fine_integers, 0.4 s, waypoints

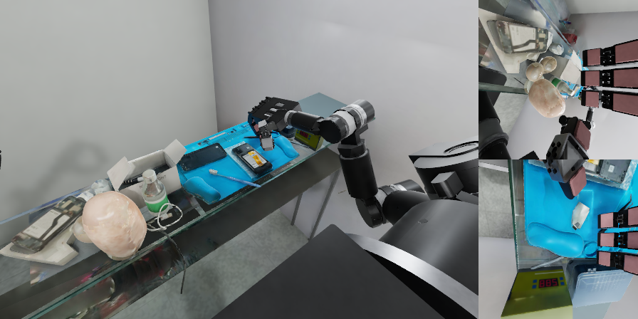R 591 -523 47, 41 54 -74, 60 -77 -23, 71, tips -27 91 161, -12 160 185, -15 186 163, -18 207 137. L 588 173 282, -59 -78 19, -74 62 26, 40, tips -20 -99 155, -32 -139 155, -37 -159 131, -36 -177 103. Base. Head -36 41. Camera 96 -37 563, 61 -44 -66, -58 -82 0
59133,-52320,4738,-24804,-7313,-8070,7080,-2741,9099,16062,-1247,16038,18530,-1497,18626,16335,-1782,20667,13651,58806,17332,28217,7863,-11635,5432,3981,-2026,-9947,15535,-3237,-13874,15537,-3704,-15920,13098,-3635,-17655,10337,0,0,0,-6312,7211

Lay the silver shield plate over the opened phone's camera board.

58533,-53856,4738,-23846,-9347,-7561,7014,-2633,9113,16095,-1225,15991,18485,-1484,18671,16373,-1743,20711,13683,58803,17368,28168,7878,-11601,5352,3930,-1989,-9945,15576,-3244,-13862,15528,-3674,-15988,13148,-3637,-17650,10333,-1,-7,-2,-6292,7202
